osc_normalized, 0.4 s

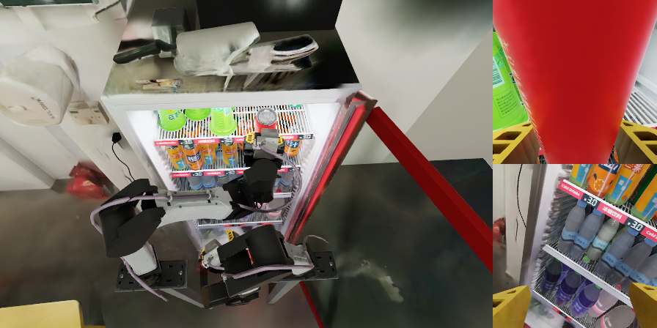R 95 31 -2, 91 35 -23, 42 -82 38, 81. L 301 -122 278, 99 -12 1, -12 -99 -3, 54. Camera -151 -48 852, 53 -3 -84, -6 -100 0

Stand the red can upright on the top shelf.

[0.000, 0.000, 0.000, 0.000, 0.000, 0.000, -0.70, 0.319, 0.003, -0.037, 0.006, 0.131, -0.002, 0.25]
